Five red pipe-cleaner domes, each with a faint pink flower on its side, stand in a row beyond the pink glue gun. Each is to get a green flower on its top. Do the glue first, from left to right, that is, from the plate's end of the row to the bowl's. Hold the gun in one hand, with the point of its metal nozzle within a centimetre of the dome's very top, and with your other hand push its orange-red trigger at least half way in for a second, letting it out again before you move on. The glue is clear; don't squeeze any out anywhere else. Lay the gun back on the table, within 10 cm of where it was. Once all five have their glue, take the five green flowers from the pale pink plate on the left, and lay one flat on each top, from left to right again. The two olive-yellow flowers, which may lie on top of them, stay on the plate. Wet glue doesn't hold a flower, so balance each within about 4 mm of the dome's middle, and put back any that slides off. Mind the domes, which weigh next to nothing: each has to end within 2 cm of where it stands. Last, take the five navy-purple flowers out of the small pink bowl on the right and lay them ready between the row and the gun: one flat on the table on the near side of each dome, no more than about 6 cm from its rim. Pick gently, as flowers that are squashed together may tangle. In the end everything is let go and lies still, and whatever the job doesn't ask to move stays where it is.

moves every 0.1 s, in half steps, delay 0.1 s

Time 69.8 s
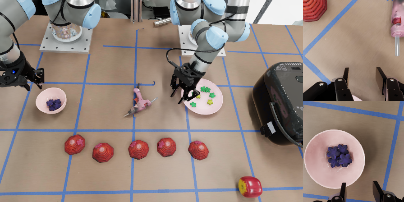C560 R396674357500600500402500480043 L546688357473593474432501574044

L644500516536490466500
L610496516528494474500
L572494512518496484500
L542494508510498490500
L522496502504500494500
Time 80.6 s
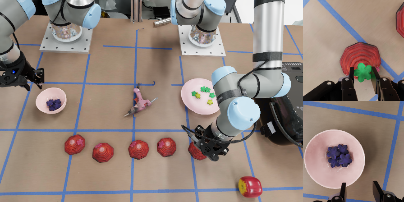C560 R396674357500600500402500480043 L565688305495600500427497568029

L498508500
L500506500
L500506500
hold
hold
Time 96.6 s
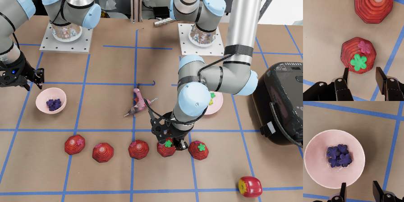C560 R396674357500600500402500480043 L532682310496600498464500593044

L504492500
L502494500
L502494498
hold
hold
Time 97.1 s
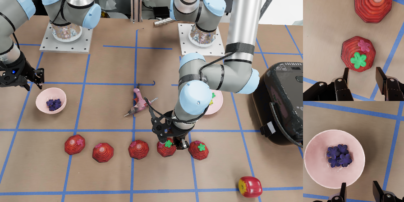C560 R396674357500600500402500480043 L533681310496600498464500593044

hold
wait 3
L510502508500496500500
L536502528500486498500
L576502558502472496500
L618502596502454492500
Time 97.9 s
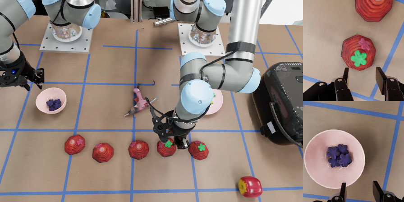C560 R396674357500600500402500480043 L534681311496600498462501592044

L656506638502438488500
L680512680504424486500
L644512650502438488500
L648518676504432488500
L644526698502428486500
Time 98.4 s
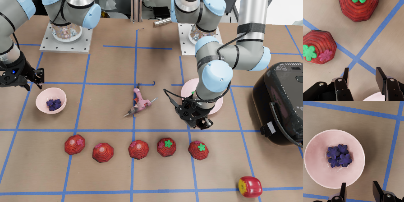C560 R396674357500600500402500480043 L556681331502600499436502577044

L644534726502420484500
L610530684502436488500
L596534690502436488500
L578538680502442488500
L566538670502446490500
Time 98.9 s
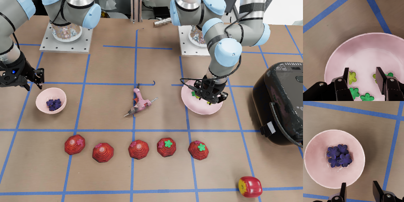C560 R396674357500600500402500480043 L575685359509600502413507550044

L550532638502456490500
L532524596500470494500
L518514558500482496500
L508508530500490498500
L504504516
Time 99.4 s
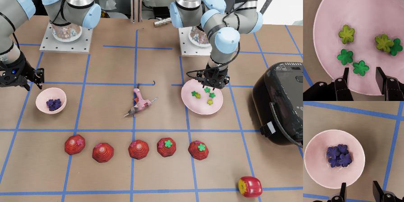C560 R396674357500600500402500480043 L582689378512599504405510531044

L502502508
L502502504
hold
hold
hold
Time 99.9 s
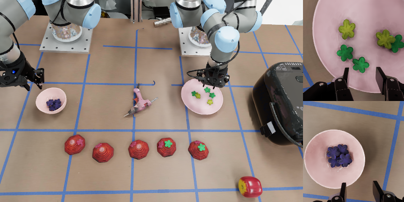C560 R396674357500600500402500480043 L583690379512599505405511529044

hold
L500506500502500500489
L500512500504500500489
L502516500504500500489
L502516498
L502516498504498500500
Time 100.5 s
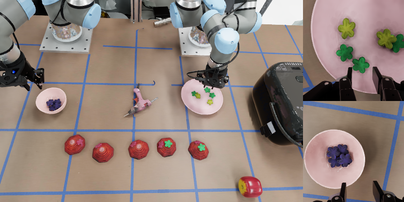C560 R396674357500600500402500480043 L583691379512599506405510529034

L502516498
L502514498
L502514498
L502512498
L502512498
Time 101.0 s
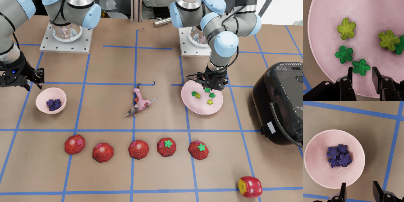C560 R396674357500600500402500480043 L583694379512599508405510529033

L502512500502500500500
L502510502
L500510502
L500508500
L500508500
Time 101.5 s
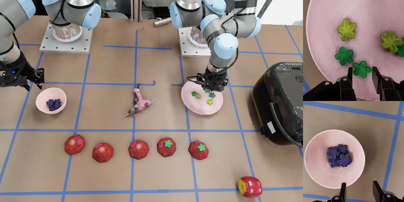C560 R396674357500600500402500480043 L583695379512599508405510528033

L500508500
L500508500
L500508502
L502508502
L502508502
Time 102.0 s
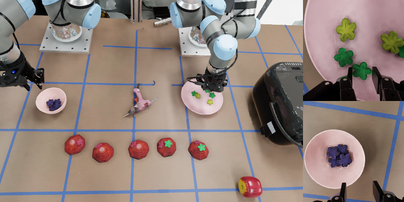C560 R396674357500600500402500480043 L583696379512599508405510528033

L502508500
L500508500
L500506500
L500504500
hold
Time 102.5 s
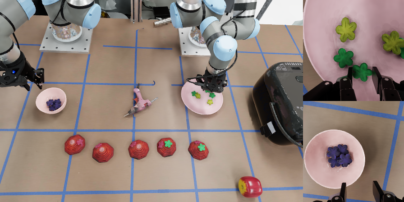C560 R396674357500600500402500480043 L584697379512599508405510528033

hold
hold
L500500500500500500467
L500500500500500500467
L500500500500500500467
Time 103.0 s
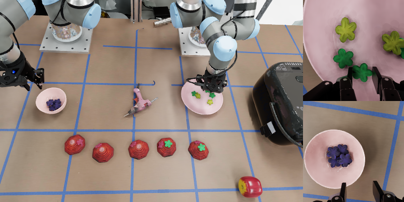C560 R396674357500600500402500480043 L584698379512599508405510529033

hold
L496482498500500500470
L494464496500500500470
L486434490500500500470
L478410482
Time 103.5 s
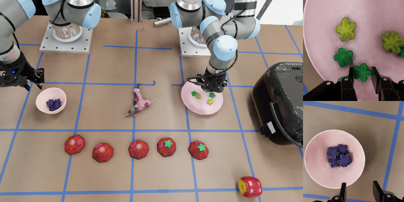C560 R396674357500600500402500480043 L583695379512599509405509529030

L474406478
L470410476
L476434482
L484456488
L490474492
